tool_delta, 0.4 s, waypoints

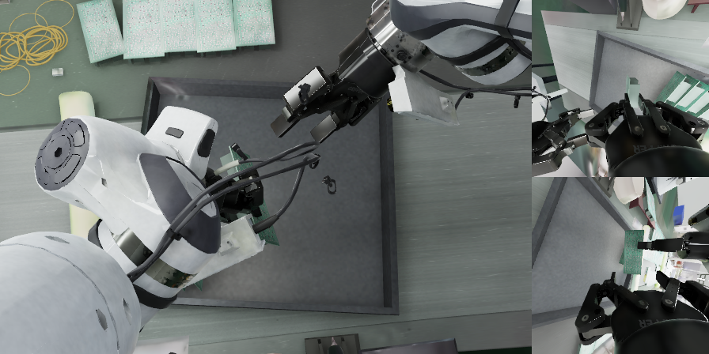R 38 791 440, -66 67 -35, -59 -74 -31, 88. L -28 834 348, 44 88 20, -84 48 -27, 24. Camera 959, 0 90 43, 100 0 0

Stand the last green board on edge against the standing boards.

R500499486500500500499 L504511491481504513476
